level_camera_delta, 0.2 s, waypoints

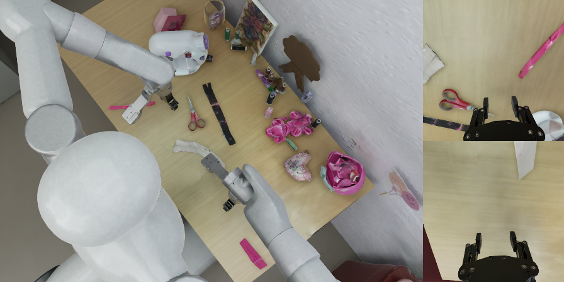R 75 1275 117, -1 100 -4, 72 3 69, 52. L -143 1274 440, 1 100 2, -71 -1 71, 42. Camera 1326, 0 97 23, 100 0 0

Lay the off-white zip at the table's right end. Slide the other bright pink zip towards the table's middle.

R480502567501494498501 L469503508500537501499
